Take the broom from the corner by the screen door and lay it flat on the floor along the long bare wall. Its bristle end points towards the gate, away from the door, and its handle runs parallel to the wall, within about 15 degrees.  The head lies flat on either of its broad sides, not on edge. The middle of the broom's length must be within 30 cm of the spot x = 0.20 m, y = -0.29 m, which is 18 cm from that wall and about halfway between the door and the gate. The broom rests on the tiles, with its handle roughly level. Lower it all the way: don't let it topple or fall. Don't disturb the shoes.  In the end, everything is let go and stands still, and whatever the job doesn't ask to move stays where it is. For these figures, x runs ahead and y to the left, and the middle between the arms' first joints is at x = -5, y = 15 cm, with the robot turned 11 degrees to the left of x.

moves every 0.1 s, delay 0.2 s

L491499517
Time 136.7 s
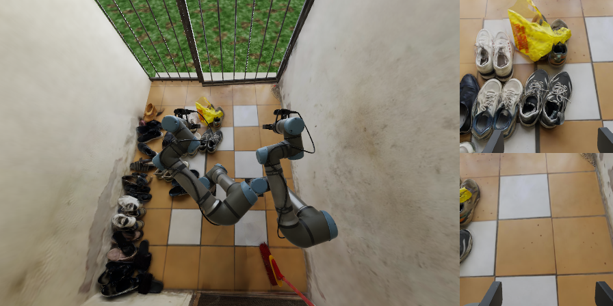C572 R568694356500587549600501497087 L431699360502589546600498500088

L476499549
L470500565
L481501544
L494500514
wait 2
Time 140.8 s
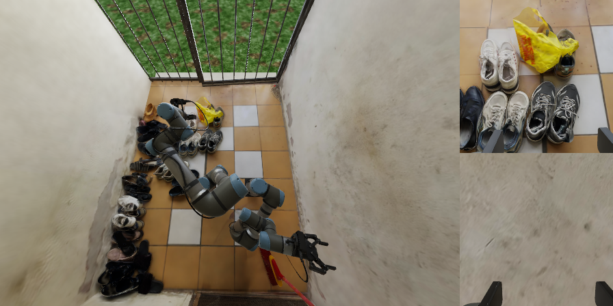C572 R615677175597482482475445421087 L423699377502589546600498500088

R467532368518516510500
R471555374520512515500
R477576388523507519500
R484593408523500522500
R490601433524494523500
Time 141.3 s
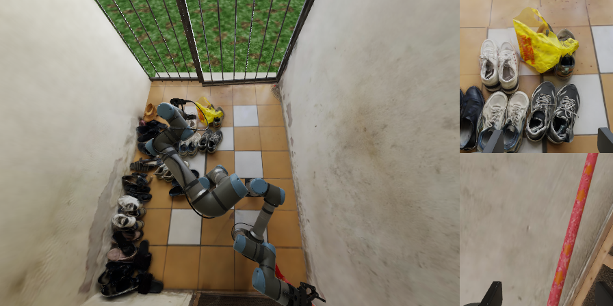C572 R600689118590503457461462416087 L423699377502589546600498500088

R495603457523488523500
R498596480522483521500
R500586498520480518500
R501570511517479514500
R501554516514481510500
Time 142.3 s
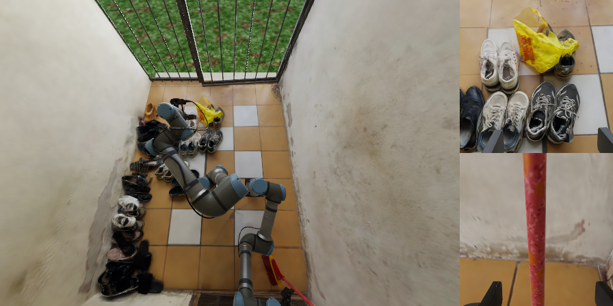C572 R595753099580559509508504400087 L423699377502589546600498500088

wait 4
R509508503
R526524509
R533531512
R522522508
R507508502
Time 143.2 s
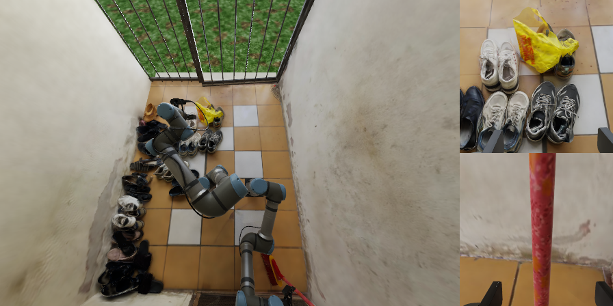C572 R601757101580559510509504401087 L423699377502589546600498500088

hold
hold
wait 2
R500501500500500500460
R500501500500500501460
R500501500500500501460
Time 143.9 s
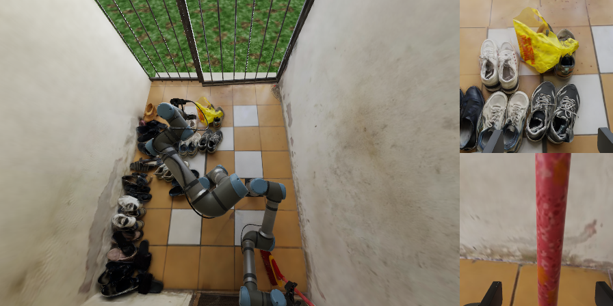C572 R604761102580559510509504401087 L423699377502589546600498500088

R500500500500500500460
R500500500500500500460
R500500500500500500460
R499500500500500500467
R499500500500500500480
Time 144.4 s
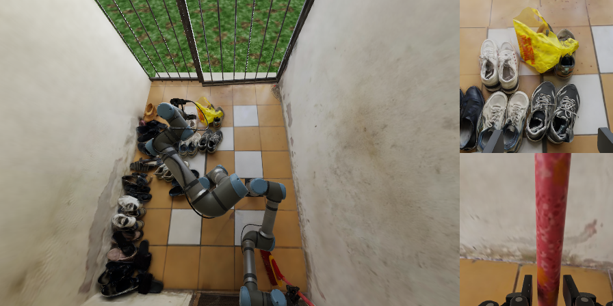C572 R604761102580560510509504401027 L423699377502589546600498500088

R499500500500500500479
R499500500500501500479
hold
hold
hold
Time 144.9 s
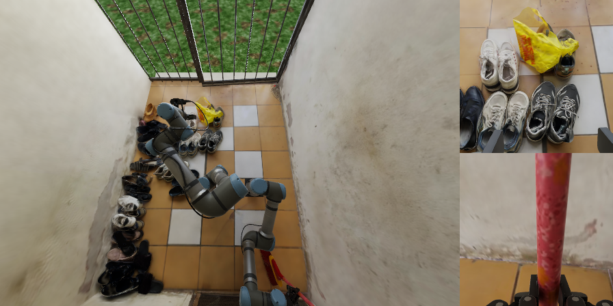C572 R604761102580560510509504400021 L423699377502589546600498500088

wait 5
R499497502
R498493504
R495486508
R492479510
R498471510499504498490
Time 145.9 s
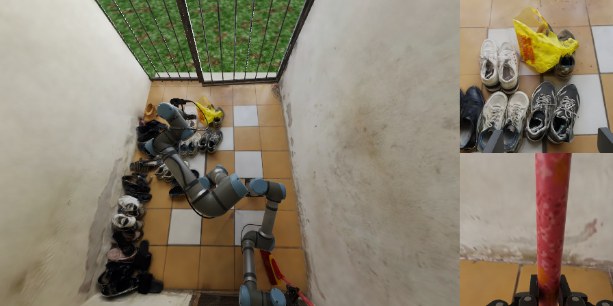C572 R604760103580559509508504400021 L423699377502589546600498500088

R505466509498509496490
R513456511498514492490
R514450515498516490490
R515446520499516487490
R515446523498516487490
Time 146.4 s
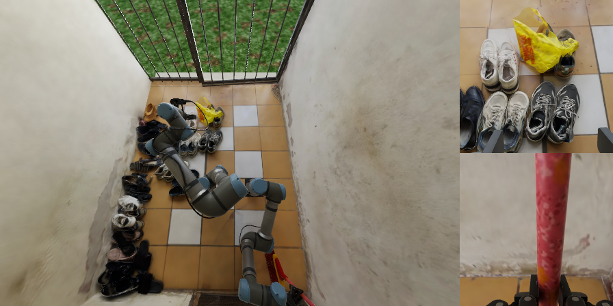C572 R605746108584554499497503400021 L423699377502589546600498500088

R515447527499514486490
R515447531499513485490
R512457528499510487490
R509466524499508490490
R505483512499504495490
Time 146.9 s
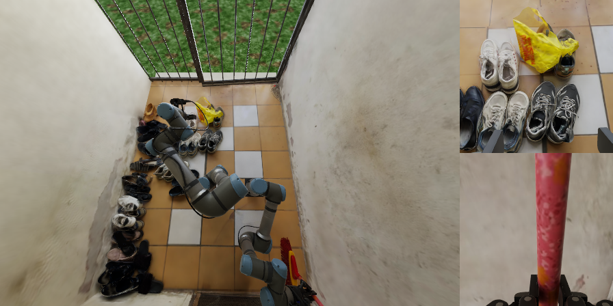C572 R612723119591535478475505403021 L423699377502589546600498500088

R502492505
hold
hold
hold
R501498503501499500490
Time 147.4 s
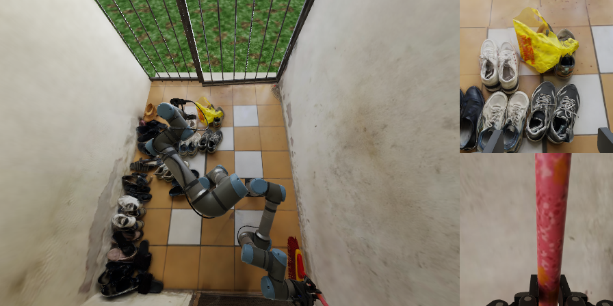C572 R613717124592529473470506405021 L423699377502589546600498500088

R504493509503499500490
R509485519505500501490
R515478531508500502490
R519472544511500503490
R522468556514500503490
R524466567515501503490
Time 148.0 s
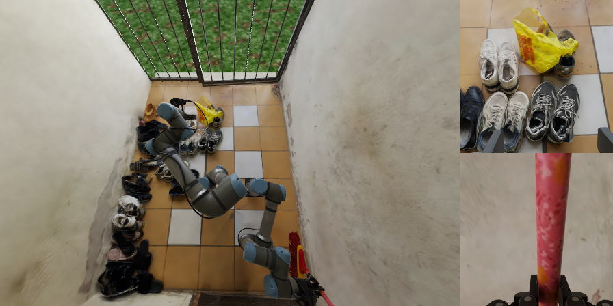C572 R617712131592532476471513405021 L423699377502589546600498500088

R526467579517502504490
R527469590518502505490
R526473600520502506490
R524479608520502506490
R521486616520503507490
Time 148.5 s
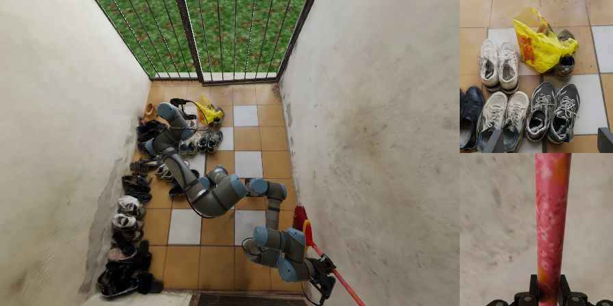C572 R627698164589543484467535412021 L423699377502589546600498500088

R518494621520504508490
R514502624520504509490
R509510625520504509490
R505518623519504509490
R500525618517505509490
